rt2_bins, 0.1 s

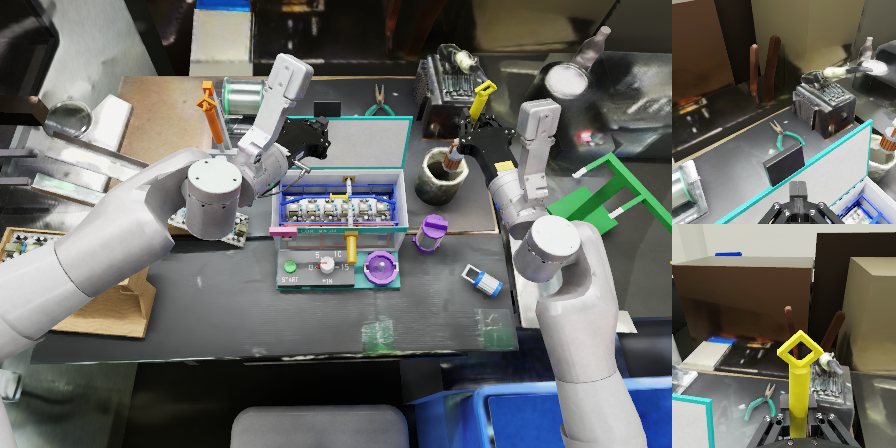R 608 -256 265, 97 18 -14, 18 -98 1, 16. L 594 -10 265, 74 -52 -42, -57 -82 0, 0. Camera 150 -1 865, 41 -4 -91, -3 -100 3

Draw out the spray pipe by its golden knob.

0 133 129 125 128 128 128 255 114 124 120 118 144 132 124
